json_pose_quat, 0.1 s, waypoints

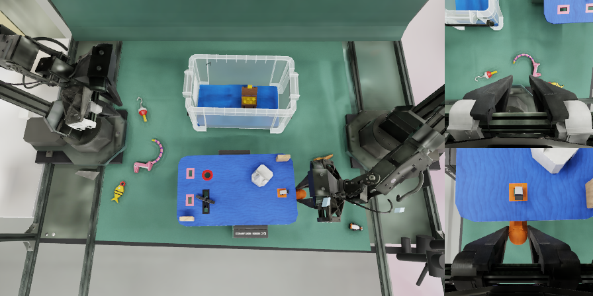R -194 -170 126, -2 59 -80, 100 2 -1, 26. L -34 275 312, 0 -42 -91, -100 -1 1, 23. Camera -302 24 873, 30 2 -95, 2 -100 -1
{"right": {"position": [-0.194, -0.170, 0.126], "rotation": [0.227, -0.666, -0.677, -0.216], "gripper": 0.026}, "left": {"position": [-0.034, 0.275, 0.312], "rotation": [0.153, 0.695, -0.686, 0.151], "gripper": 0.023}}

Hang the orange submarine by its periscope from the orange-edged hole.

{"right": {"position": [-0.192, -0.168, 0.116], "rotation": [0.256, -0.645, -0.672, -0.257], "gripper": 0.000}, "left": {"position": [-0.034, 0.274, 0.312], "rotation": [0.155, 0.695, -0.685, 0.152]}}
